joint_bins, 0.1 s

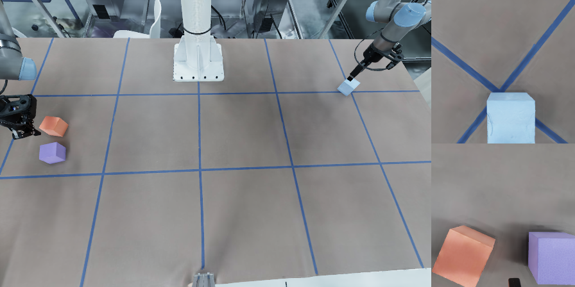R joints 63 -95 99 -71 129 -67, 455 -631 101, 0 0 -100, 98 21 0, 1. L joints -37 -48 -101 -162 -115 -100, 183 760 92, 0 1 -100, 61 -79 0, 87. Camera 855 -2 821, -41 7 -91, 6 100 5

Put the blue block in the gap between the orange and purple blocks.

125 129 124 133 127 132 1 134 125 133 124 132 123 255
